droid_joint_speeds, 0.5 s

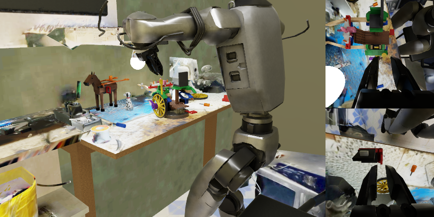R joints -20 -81 17 -10 -65 -77 32, 168 -256 66, 2 3 -100, -18 98 3, 15. L joints -68 80 -47 -18 -30 30 -79, 226 116 165, -16 -48 -86, -97 25 3, 22. Camera -363 749 302, 64 -71 -29, -74 -67 0

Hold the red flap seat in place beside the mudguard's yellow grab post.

[-0.37, 0.18, 0.43, 0.29, -0.16, -0.03, -0.10, 0.82, 0.08, 0.02, -0.06, 0.10, 0.28, -0.50, -0.06, 0.68]
